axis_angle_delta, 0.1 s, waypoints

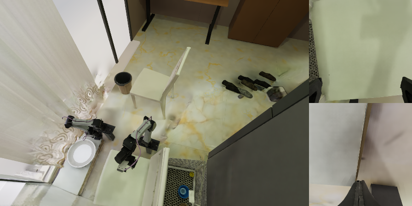R 45 -349 52, 4 22 -98, -99 -12 -6, 0. L 279 195 641, 46 0 -89, -1 -100 -1, 89. Camera 376 445 1812, -49 -17 -85, -32 95 0

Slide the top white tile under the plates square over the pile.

right position: 3.4 0.7 0.5; rotation: 0.21 -0.97 -0.10 6.7
left position: 0.0 0.0 0.0; gripper: 9.0
